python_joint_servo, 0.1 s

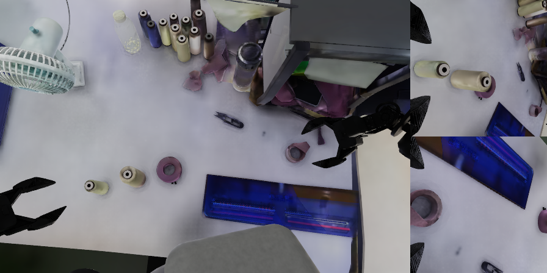R joints 88 -129 -41 -65 -50 -40 59, 398 -262 74, -22 63 -74, 94 33 0, 92. L joints 53 26 62 -121 18 10 -87, 195 430 182, 44 -63 -64, -82 -57 0, 69. Camera 182 38 980, 25 2 -97, 8 -100 0
right.servo_j([1.534, -2.244, -0.711, -1.134, -0.874, -0.694, 1.038])
right.gripper.move(0.092)
left.servo_j([0.919, 0.452, 1.080, -2.108, 0.310, 0.172, -1.516])
left.gripper.move(0.069)

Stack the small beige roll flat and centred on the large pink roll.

right.servo_j([1.538, -2.260, -0.707, -1.120, -0.885, -0.702, 1.042])
left.gripper.move(0.070)
